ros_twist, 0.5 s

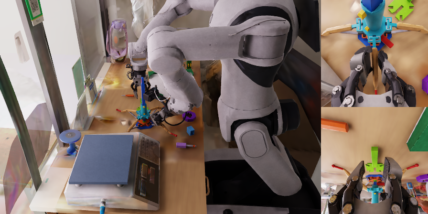R 430 -180 35, -4 22 -97, -98 -20 -1, 39. L 340 30 56, 58 -36 -73, -54 -84 -1, 12. Camera 245 1013 825, 6 -81 -58, -100 -7 0

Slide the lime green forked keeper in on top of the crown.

right_twist: {linear: {x: 0.000, y: 0.000, z: 0.000}, angular: {x: 0.00, y: 0.00, z: 0.00}}
right_gripper: {position: 0.040}
left_twist: {linear: {x: -0.005, y: -0.002, z: -0.002}, angular: {x: -0.04, y: -0.06, z: -0.04}}
left_gripper: {position: 0.000}
